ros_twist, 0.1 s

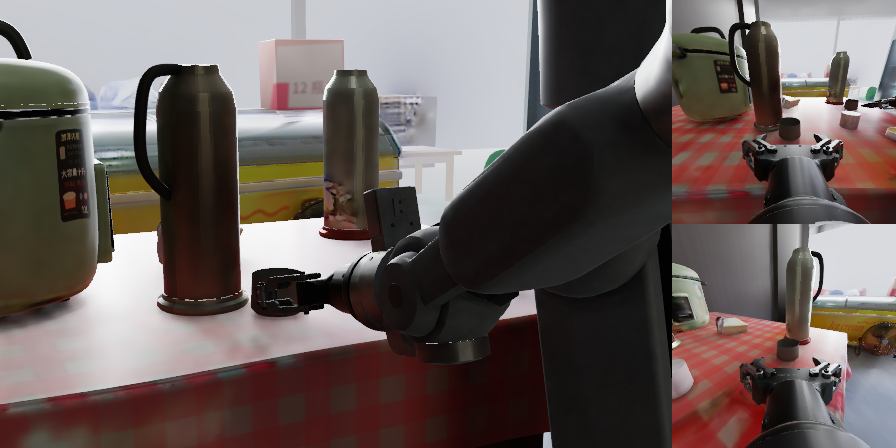R 461 -244 42, 92 26 -28, 27 -96 0, 102. L 300 175 45, 94 -25 -23, -26 -97 0, 102. Camera -371 718 273, 73 -65 -18, -67 -75 0

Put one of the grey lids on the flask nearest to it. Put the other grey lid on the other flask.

right_twist: {linear: {x: 0.097, y: 0.028, z: -0.048}, angular: {x: 0.00, y: 0.00, z: 0.00}}
right_gripper: {position: 0.102}
left_twist: {linear: {x: 0.093, y: -0.025, z: -0.058}, angular: {x: 0.00, y: 0.00, z: 0.00}}
left_gripper: {position: 0.102}
